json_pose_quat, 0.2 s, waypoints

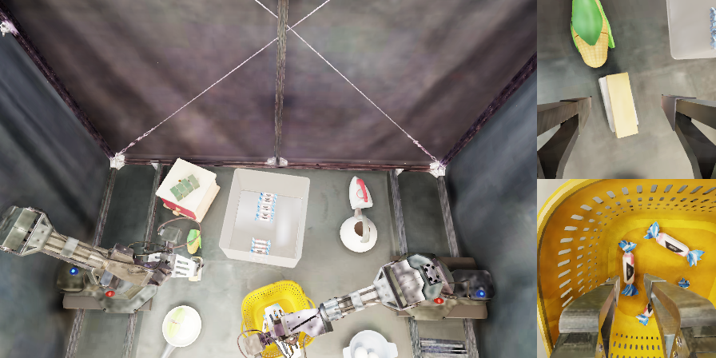R -153 -18 31, -5 10 -99, 90 44 0, 24. L 44 263 86, 36 -32 -87, -21 -94 26, 62. Camera -220 12 1243, 43 1 -90, 2 -100 0
{"right": {"position": [-0.153, -0.018, 0.031], "rotation": [0.049, -0.528, -0.847, -0.030], "gripper": 0.024}, "left": {"position": [0.044, 0.263, 0.086], "rotation": [0.150, 0.965, -0.079, 0.201], "gripper": 0.062}}

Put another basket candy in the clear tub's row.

{"right": {"position": [-0.154, -0.017, 0.020], "rotation": [0.050, -0.527, -0.848, -0.029]}}
